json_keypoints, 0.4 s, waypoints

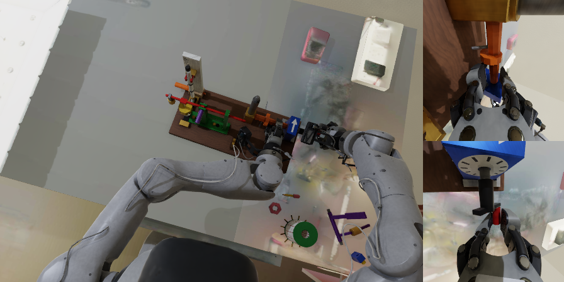R 574 -290 56, 32 42 -85, 94 -8 32, 16. L 558 -148 76, 87 -6 -48, 48 -4 88, 24. Camera 242 4 1031, 21 6 -98, 26 -97 0
{"right": {"points": [535.4, -340.1, 158.1, 557.1, -288.7, 50.3, 591.4, -291.5, 62.0]}, "left": {"points": [453.5, -140.1, 134.1, 569.0, -148.4, 95.6, 547.6, -146.8, 56.8]}}

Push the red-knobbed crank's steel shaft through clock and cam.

{"right": {"points": [534.2, -335.7, 159.6, 564.5, -285.9, 54.2, 583.3, -287.7, 60.7]}, "left": {"points": [453.5, -140.2, 134.3, 569.0, -148.4, 95.6, 547.4, -146.8, 56.6]}}
